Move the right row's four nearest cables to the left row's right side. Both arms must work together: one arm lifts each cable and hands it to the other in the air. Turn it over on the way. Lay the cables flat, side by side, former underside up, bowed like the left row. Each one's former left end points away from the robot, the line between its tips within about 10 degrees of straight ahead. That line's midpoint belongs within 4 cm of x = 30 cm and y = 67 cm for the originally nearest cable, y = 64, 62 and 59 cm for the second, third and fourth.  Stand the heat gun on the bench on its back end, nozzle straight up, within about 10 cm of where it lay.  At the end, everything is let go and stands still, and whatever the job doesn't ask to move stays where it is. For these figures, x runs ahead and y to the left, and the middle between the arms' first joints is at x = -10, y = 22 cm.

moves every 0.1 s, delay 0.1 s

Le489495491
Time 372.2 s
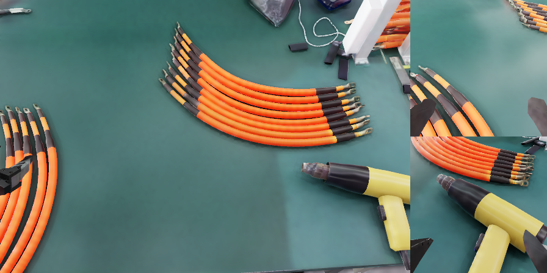C560 R604661299465557574589497545082e579645191 L402662335525557578595501469083e426650221

Le479488483
L499503498e474484479
L499504497e474482480
L499505497e474480482
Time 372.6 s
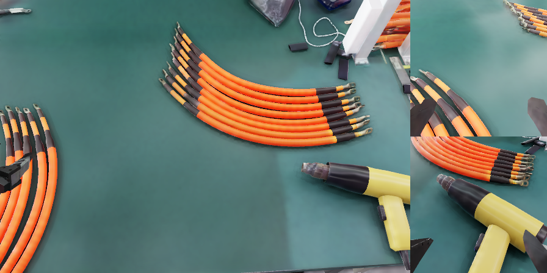C560 R604661299465557574589497545082e579645191 L402661336526556579595500469083e421646216

L500505497e475478483
L498506496498500502500e471473483
L497507496497500502500e469469483
L498507497497500502500e469465486
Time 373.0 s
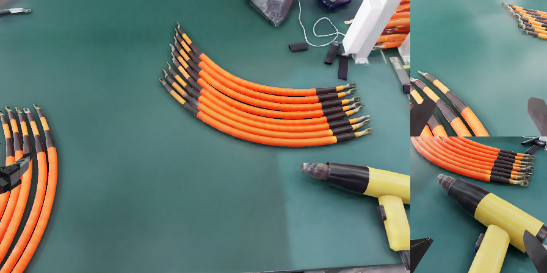C560 R604661299465557574589497545082e579645191 L402660335526555579595500468083e412639210

L498505499e469463487
L499505499e470460489
L499504499e472458492
L499504499e473457495
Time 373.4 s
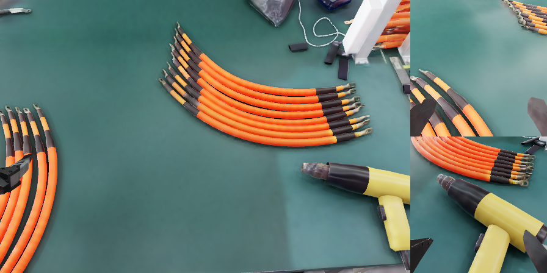C560 R604661299465557574589497545082e579645191 L402661335526556578595501468083e404628206

L500503499e475455498
L500503500e480461500
L501502500
hold
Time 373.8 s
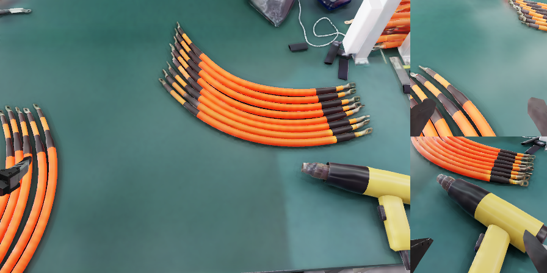C560 R604661299465557574589497545082e579645191 L402662334526558578595501468083e397618205

L501498502
L501499502
hold
hold
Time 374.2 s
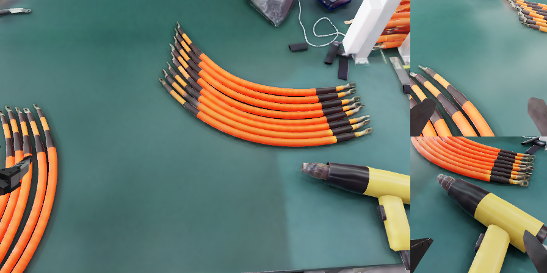C560 R604661299465557574589497545082e579645191 L402662335526557578595501468083e396615205

hold
hold
hold
hold
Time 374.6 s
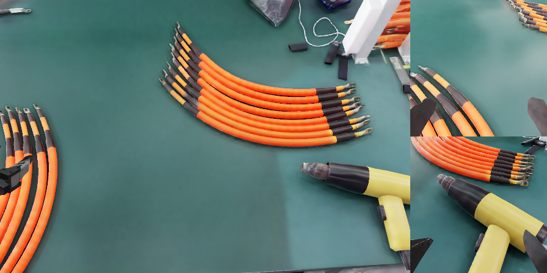C560 R604661299465557574589497545082e579646192 L402662335525557578595500469083e396614205

hold
R491499510
R482498519500499500500
R467496534499494498492e521496507
R459496544498491496491e534495516
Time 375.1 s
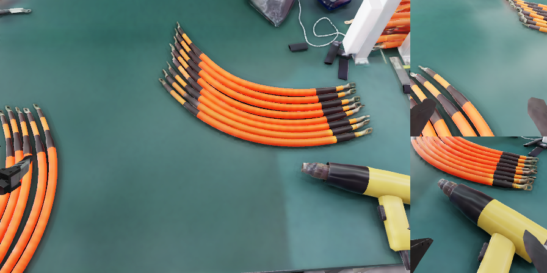C560 R600660305464558573589497546081e581646194 L402662335525557578595500469083e396614205

R453499545496487495486
R454500546496485494490
R456502547497484493487
R457505548496484494491
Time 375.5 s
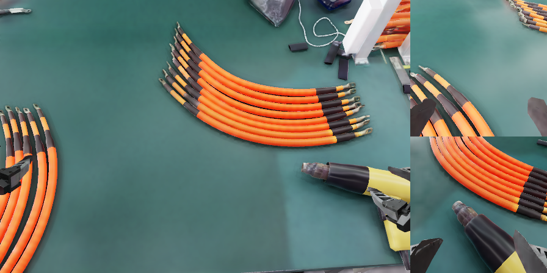C560 R579661325456565562577492563062e597644211 L402662335525557578595500469083e396614205

R457508547495484494487
R458510547496483492490
R459514547496482492486
R460516546495482492490
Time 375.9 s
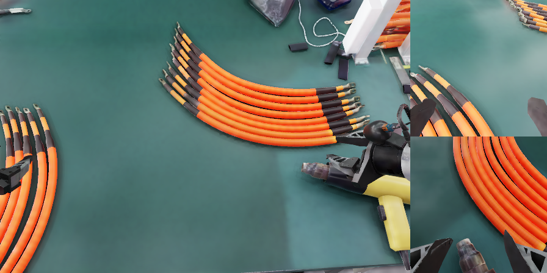C560 R560665343450574545558490581045e604639239 L402662335525557578595500469083e396614205

R461521544494481491487e493478574
R461524543494479491491e482475574
R466532537494479491495
R469537532494481491500
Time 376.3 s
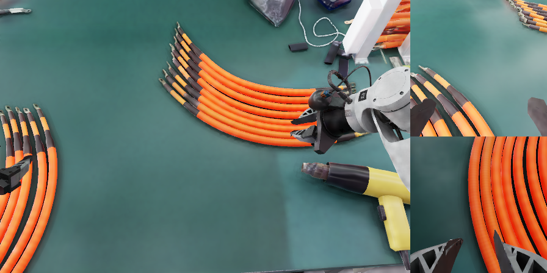C560 R546675358449582526534491594032e599633263 L402662335525557578595500469083e396614205

R478534521496489495500
R485528512498497498500
R496518504
R497506500
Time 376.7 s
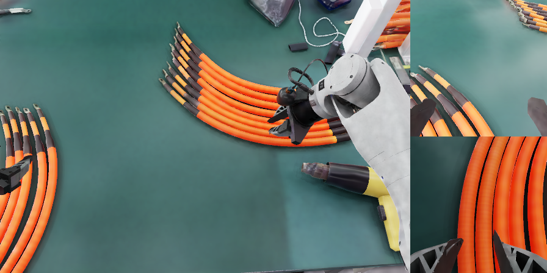C560 R537688365452586516520493598032e587629277 L402662335525557578595500469083e396614205

hold
Re503496501
Re503496501
R503500500
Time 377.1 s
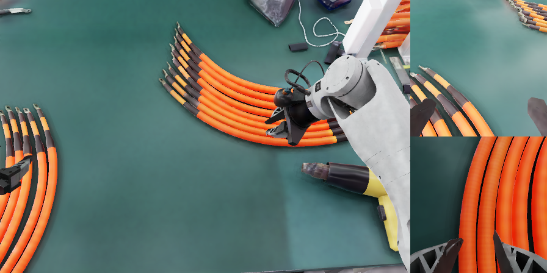C560 R537688365452586516520493598032e587629278 L402662335525557578595500469083e396614205

hold
hold
hold
hold
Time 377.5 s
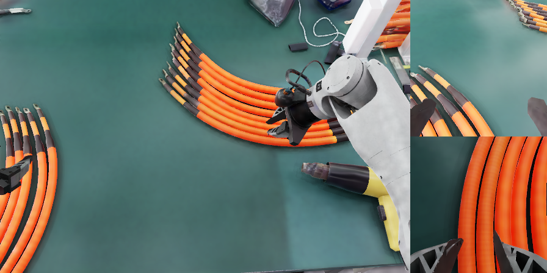C560 R537688365452587516520493598032e587629278 L402662335525557578595500469083e396614205

hold
hold
Re510489503
Re518477506
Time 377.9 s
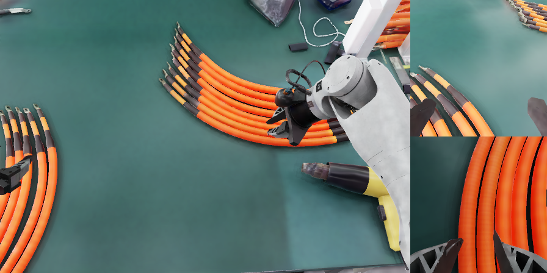C560 R536688365451586516520494598032e588626278 L402662335525557578595500469083e396614205

R504502500e519471508
R504503500e517468509
R511501504e517463510
R517498509502503497500e516458511
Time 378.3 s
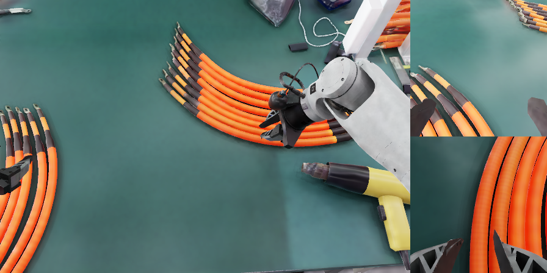C560 R533689363450586512517496598032e593619281 L402662335525557578595500469083e396614205

R517497510502504498500e513454512
R514498508502504499500e509447515
R512499505501504500500e505439518
R514500505501504500500e501431521
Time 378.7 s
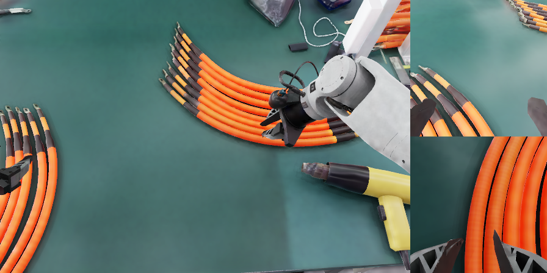C560 R533688364451586513516494599032e594612283 L402662335525557578595500469083e396614205

R518500506501505499500e495422524
R521500507501506499500e488415527
R524500508501507499500e480408529
R528500510501509499500e476407529
